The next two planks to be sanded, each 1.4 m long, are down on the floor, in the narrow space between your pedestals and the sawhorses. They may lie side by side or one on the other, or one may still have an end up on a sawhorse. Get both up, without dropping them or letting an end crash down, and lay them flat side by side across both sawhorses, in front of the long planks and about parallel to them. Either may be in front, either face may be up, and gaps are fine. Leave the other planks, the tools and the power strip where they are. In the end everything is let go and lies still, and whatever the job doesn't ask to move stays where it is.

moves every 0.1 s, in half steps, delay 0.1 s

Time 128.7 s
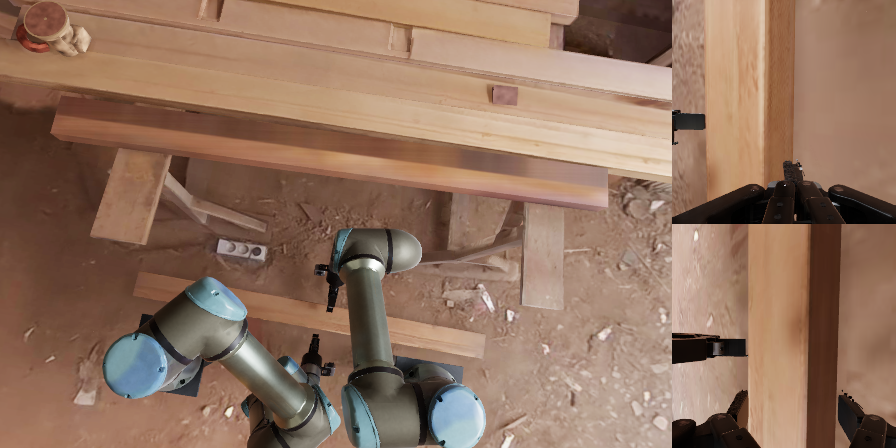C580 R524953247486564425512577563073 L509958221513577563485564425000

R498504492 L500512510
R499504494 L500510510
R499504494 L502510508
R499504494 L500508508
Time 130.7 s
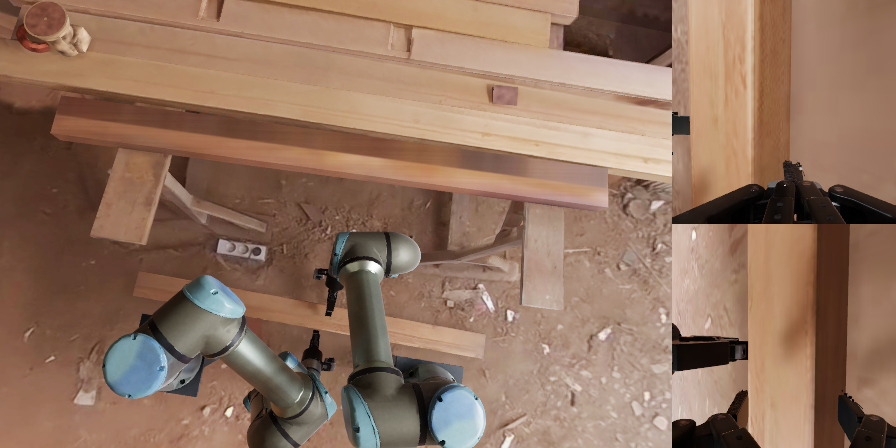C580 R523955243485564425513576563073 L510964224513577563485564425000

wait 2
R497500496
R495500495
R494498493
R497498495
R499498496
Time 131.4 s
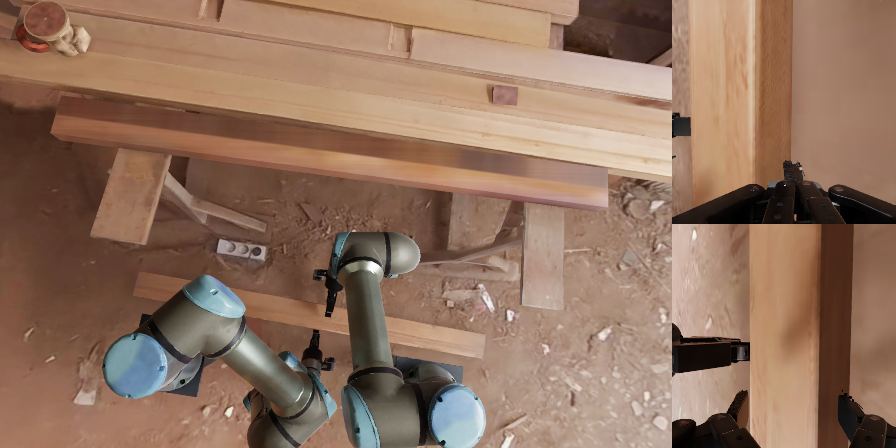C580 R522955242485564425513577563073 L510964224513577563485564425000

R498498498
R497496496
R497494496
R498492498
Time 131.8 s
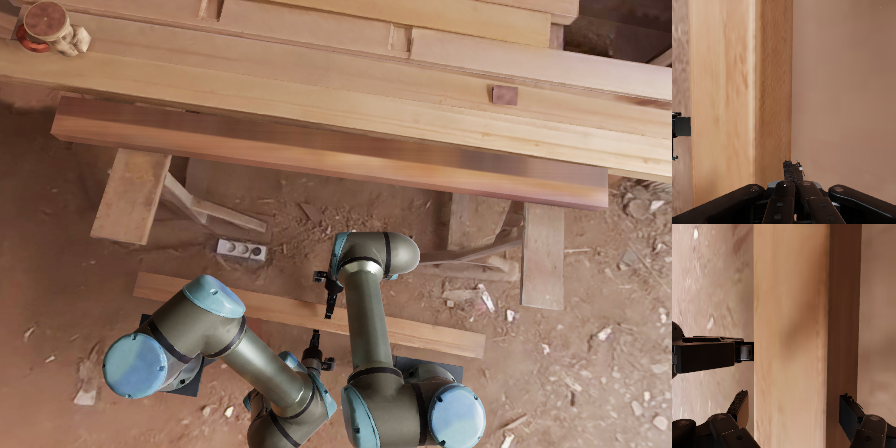C580 R522955241485564425513576563073 L510964224513577563485564425000

R497492496
R497492495
R497494495
R499494494
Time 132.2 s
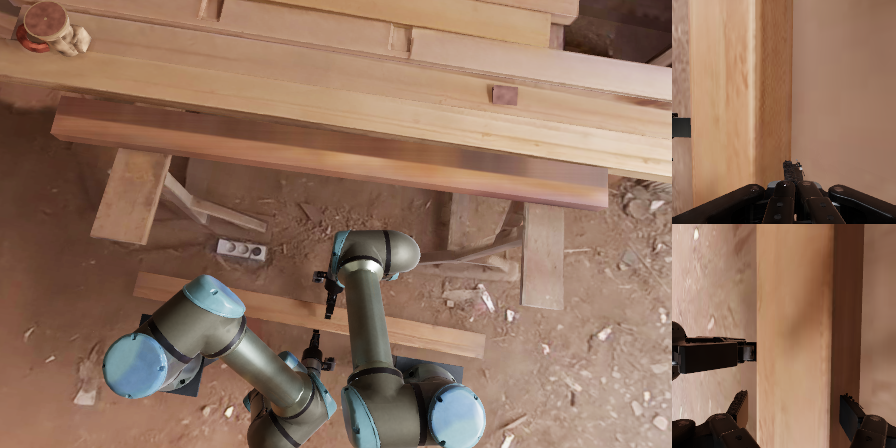C580 R522954241485565425513576564074 L510964224513577563485564425000

R499496494
R499496494
R499498494
R499498494
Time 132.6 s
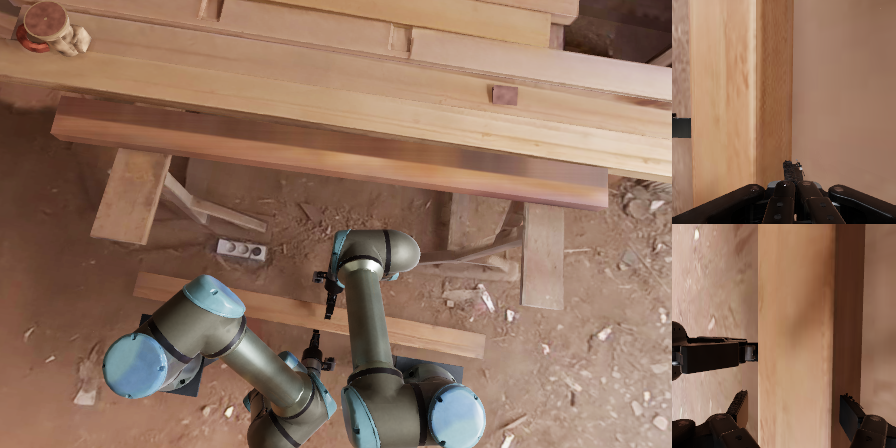C580 R522953241485565426513576564074 L510964224513577563485564425000

R499498494
R499498494
R499498494
R499498494
R499498494
R499498494
R499498494
R499498494
R499498494
R498496492
R498496492
R498494490
R498494490
R498494488
R498494490
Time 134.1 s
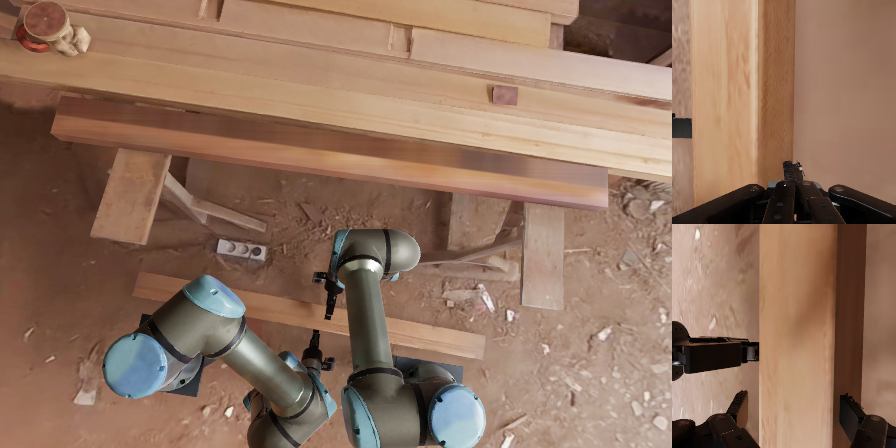C580 R522953240485565426513576564074 L510964224513577563485564425000

R498494490
R496494491
R496496491
R496496493
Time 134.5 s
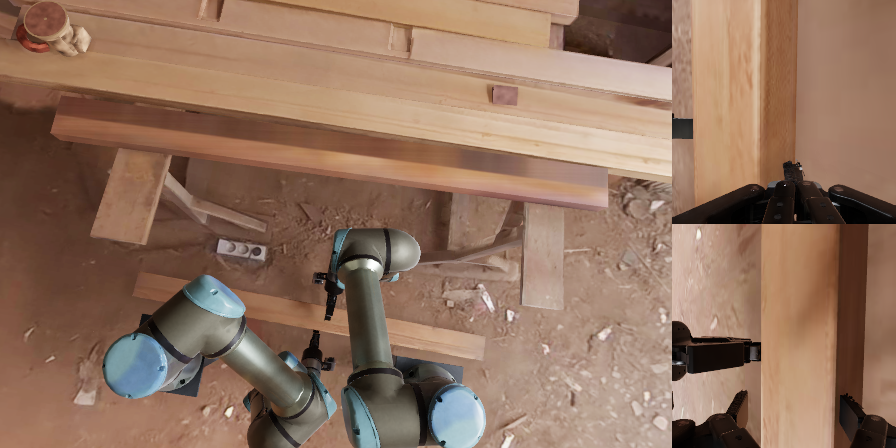C580 R522952239485565426513576564074 L510964224513577563485564425000

R498496492
R498496492
R498498492
R498498492
R498498492
R498498492
R498498492
R498498492
R498498492
R498498492
R498498492
R499500496
R500504500
R500508502
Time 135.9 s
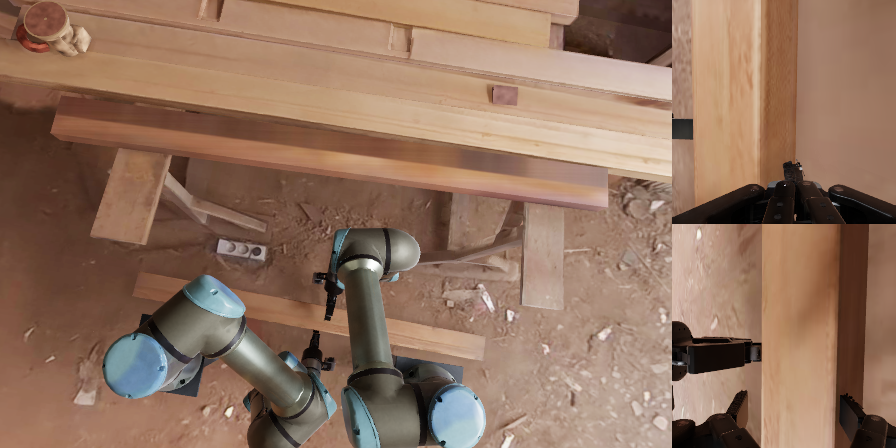C580 R522952240485565425513576563074 L510964224513577563485564425000

R501512504
R501508504
R500510502
R500508498
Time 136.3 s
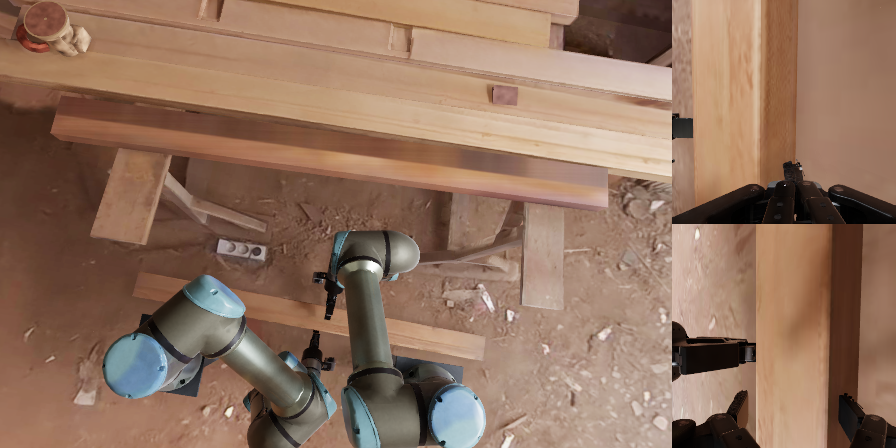C580 R522954240485564425513576563073 L510964224513577563485564425000

R500510498
R499502496
R499498496
R497494495
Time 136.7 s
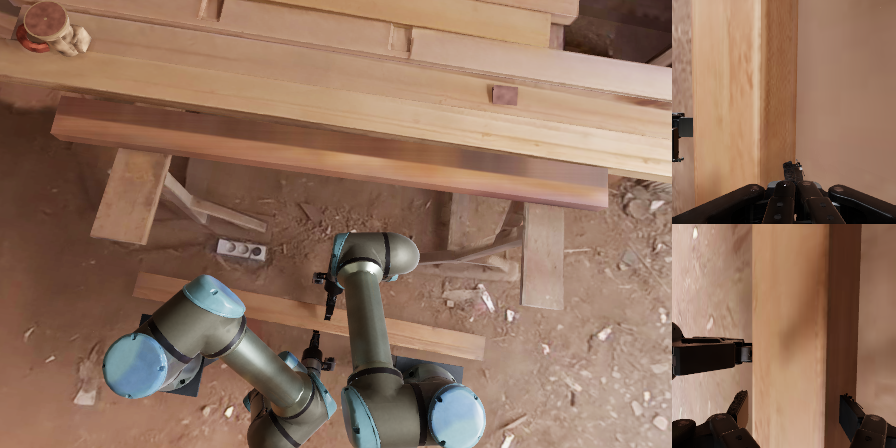C580 R522955239485565425513576563074 L510964224513577563485564425000

R496494493
R496492491
R498492488
R497492486
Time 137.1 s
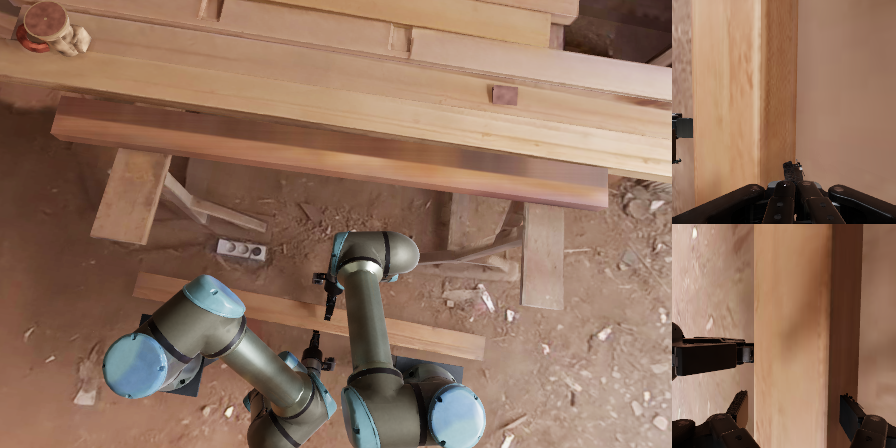C580 R522954239485565426513576564074 L510964224513577563485564425000

R497492486
R497490486
R497488484
R497488486
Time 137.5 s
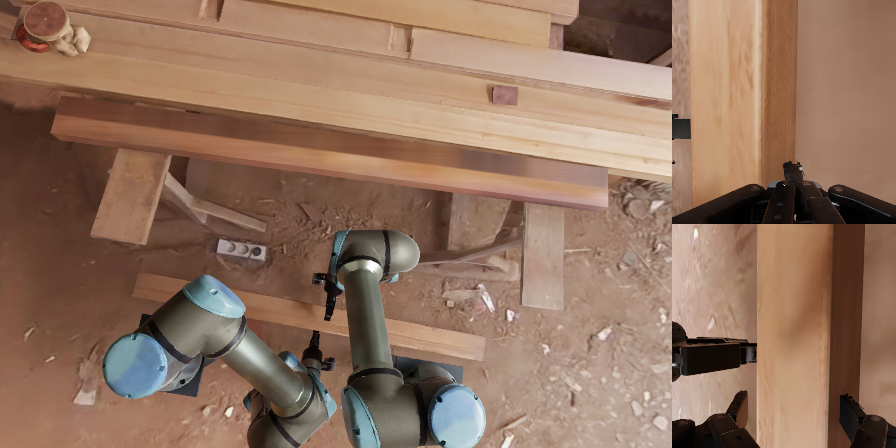C580 R522954239485565426513576564074 L510964224513577563485564425000

R497490486
R497492486
R497494486
R497496486
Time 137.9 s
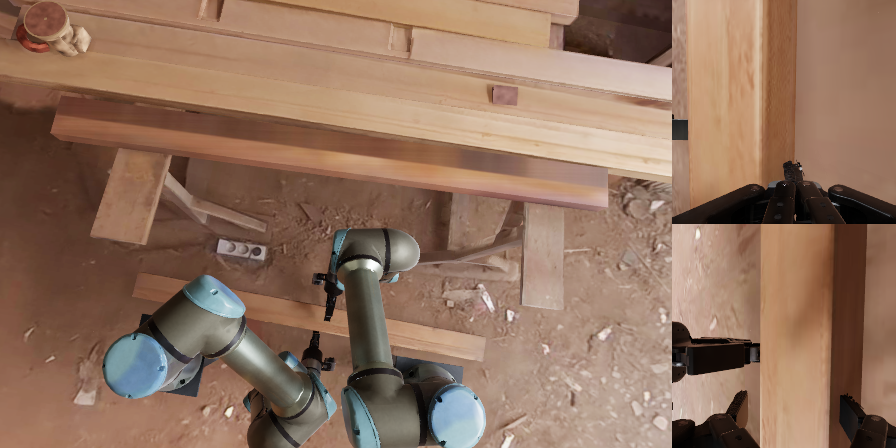C580 R521952239485566426513576564074 L510964224513577563485564425000

R498496488
R498498488
R498498488
R498498488
R499496486
R499496486
R499496486
R497498486
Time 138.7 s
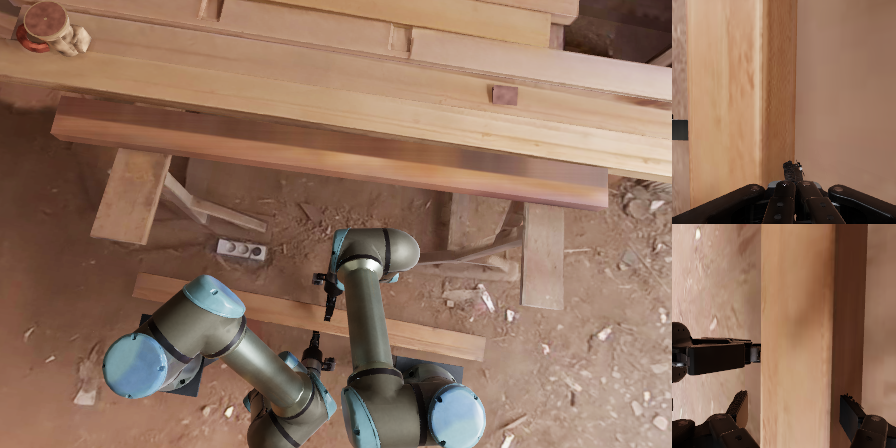C580 R521952239485566426513575564074 L510964224513577563485564425000

R499498486
R499498486
R499494486
R499492486
R499492486
R497492486 L500500500
R497492486
